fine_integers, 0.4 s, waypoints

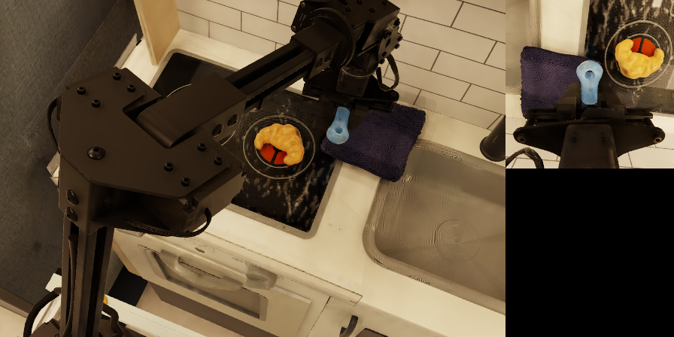R 357 -117 68, 2 1 -100, -15 99 1, 18. Camera 19 -153 565, 41 18 -89, 40 -92 0
35655,-11732,6848,-2373,31082,122,1836

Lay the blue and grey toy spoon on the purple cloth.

37045,-15485,5728,-789,31242,74,0
